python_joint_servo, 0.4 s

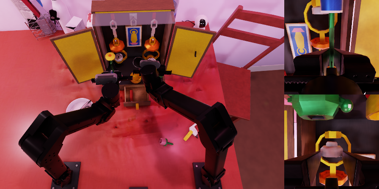R joints 35 114 74 15 35 15, 495 -64 154, 94 -2 -35, 2 100 0, 40. L joints -37 104 51 53 -42 0, 448 115 203, 100 10 0, -10 100 0, 9. Camera -5 -4 861, 43 -2 -90, 0 -100 2
right.servo_j([0.609, 1.983, 1.290, 0.256, 0.603, 0.263])
right.gripper.move(0.040)
left.servo_j([-0.650, 1.815, 0.882, 0.931, -0.740, 0.003])
left.gripper.move(0.009)

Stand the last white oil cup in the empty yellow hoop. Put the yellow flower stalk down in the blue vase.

right.gripper.move(0.000)
left.servo_j([-0.650, 1.846, 0.868, 0.980, -0.740, 0.006])
left.gripper.move(0.000)
